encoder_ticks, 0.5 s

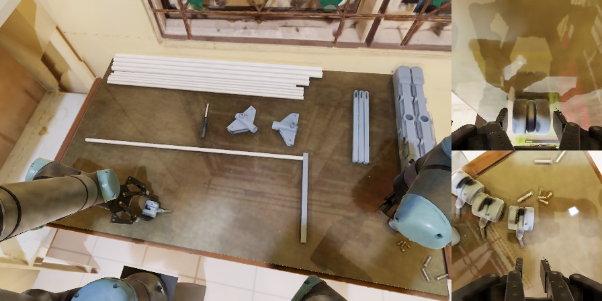R joints 60 -102 137 -125 -90 -87, 351 -322 95, -1 0 -100, -84 54 1, 24. L joints 115 -79 143 -124 -136 130, 248 323 27, -2 -80 -60, 100 -2 0, 58. Camera 102 -15 811, 42 17 -89, 19 -98 -9
2735,887,3611,621,1021,1063,24,3352,1154,3670,640,500,3523,58

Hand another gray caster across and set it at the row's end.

2681,941,3649,520,1021,970,24,3372,1035,3619,795,536,3527,66
